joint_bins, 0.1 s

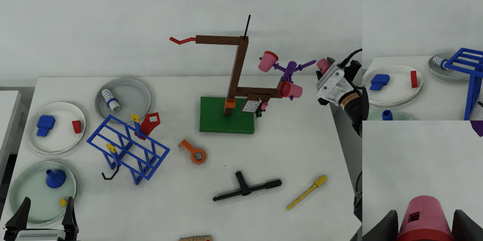R joints -23 119 -79 -60 -39 -20, 568 -407 193, 96 17 -20, 25 -36 90, 41. L joints -2 -1 0 5 9 -7, 185 298 199, 100 1 -8, 1 -100 -2, 89. Camera -12 5 912, 50 0 -87, 0 -100 0

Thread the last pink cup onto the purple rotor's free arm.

129 128 130 129 129 127 82 128 128 128 128 128 128 255
